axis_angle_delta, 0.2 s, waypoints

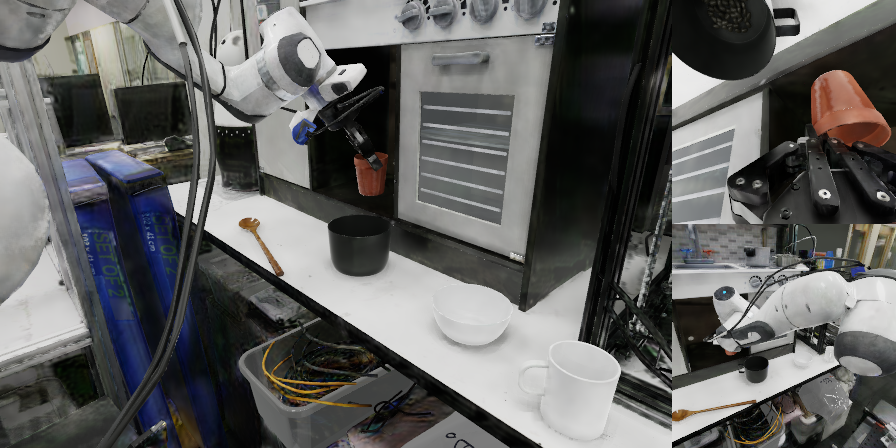R 767 231 188, 48 -29 -83, 60 80 6, 6. Camera 64 -333 395, 67 65 -36, 69 -72 -3

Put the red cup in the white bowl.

position: -5.9 -2.5 0.5; rotation: 0.11 0.38 0.92 4.9; gripper: 0.0
